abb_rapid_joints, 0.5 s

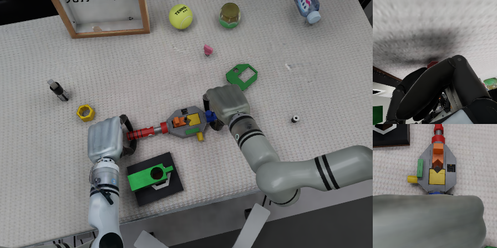R joints 55 -110 22 -90 -17 75 -62, 408 -63 13, -4 49 -87, 100 7 0, 28, tips -16 97 108, -33 123 134, -29 87 77, -41 86 60, -60 81 54. L joints -39 -107 -7 -85 43 74 30, 404 141 13, 16 -69 -71, 98 4 18, 20, tips 16 96 109, 41 113 136, 36 84 80, 49 85 63, 64 81 53. Camera 154 62 770, 31 -8 -95, -22 -98 0
T_ROB_R: MoveAbsJ [54.5,-110.1,22.3,-89.9,-17.1,74.6,-62.4], vmax, fine, tool0;
T_ROB_R: g_MoveTo 28.0;
T_ROB_R: Set_thumb [-15.8,97.4,108.4];
T_ROB_R: Set_index [-32.5,122.7,134.5];
T_ROB_R: Set_middle [-28.7,87.0,77.5];
T_ROB_R: Set_ring [-40.9,86.0,60.1];
T_ROB_R: Set_little [-59.8,80.6,54.3];
T_ROB_L: MoveAbsJ [-39.3,-106.9,-6.6,-84.5,43.3,74.2,29.8], vmax, fine, tool0;
T_ROB_L: g_MoveTo 19.8;
T_ROB_L: Set_thumb [15.6,95.5,108.9];
T_ROB_L: Set_index [40.9,112.5,136.4];
T_ROB_L: Set_middle [35.5,84.2,80.4];
T_ROB_L: Set_ring [48.6,85.4,63.4];
T_ROB_L: Set_little [64.1,81.1,53.1];

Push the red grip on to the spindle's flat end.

T_ROB_R: MoveAbsJ [54.6,-110.1,22.3,-90.0,-17.1,74.6,-62.4], vmax, fine, tool0;
T_ROB_R: g_MoveTo 0.0;
T_ROB_R: Set_thumb [-15.9,97.2,108.7];
T_ROB_L: MoveAbsJ [-42.9,-102.0,-10.4,-90.5,33.0,68.9,34.3], vmax, fine, tool0;
T_ROB_L: g_MoveTo 0.0;
T_ROB_L: Set_thumb [15.7,95.4,109.1];
T_ROB_L: Set_little [64.2,81.1,53.2];
